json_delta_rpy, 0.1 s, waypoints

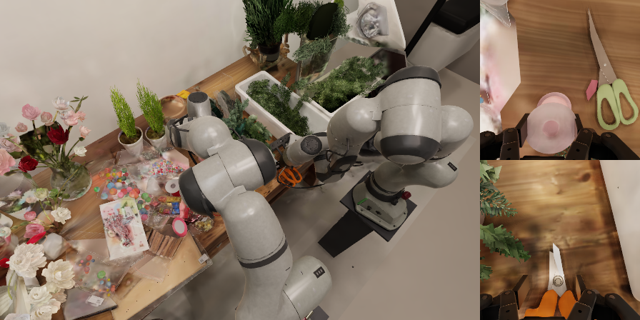R 375 -135 20, 37 -11 -92, -15 -99 5, 65. L 659 89 65, 10 1 -99, 9 -100 -1, 59. Camera 37 413 1049, 40 -35 -85, -67 -74 0

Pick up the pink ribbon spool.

{"right": {"position": {"x": 0.4, "y": -1.0, "z": -2.3}, "rotation": {"roll": 0.3, "pitch": 0.1, "yaw": -0.6}}, "left": {"position": {"x": -0.6, "y": 0.1, "z": 0.1}, "rotation": {"roll": -0.4, "pitch": 0.2, "yaw": 0.5}, "grip": 0.22}}
